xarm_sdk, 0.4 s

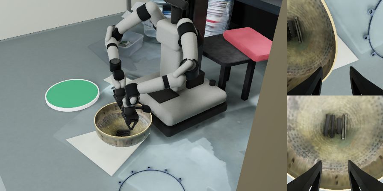R 380 40 222, 0 2 -100, 26 97 2, 38. L 429 205 221, 1 0 -100, 26 96 0, 39. Camera 1105 1315 1300, -47 -68 -56, -82 57 0
right.set_servo_cartesian([379.9, 39.9, 222.4, 179.1, -0.3, 165.1])
right.set_gripper_position(360)
left.set_servo_cartesian([429.3, 205.4, 221.4, -179.9, 0.7, 164.7])
left.set_gripper_position(371)

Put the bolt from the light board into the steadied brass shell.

right.set_servo_cartesian([380.5, 34.5, 224.0, 179.9, -0.4, 164.6])
right.set_gripper_position(373)
left.set_servo_cartesian([424.7, 206.3, 220.1, -179.9, -0.4, 164.4])
left.set_gripper_position(376)
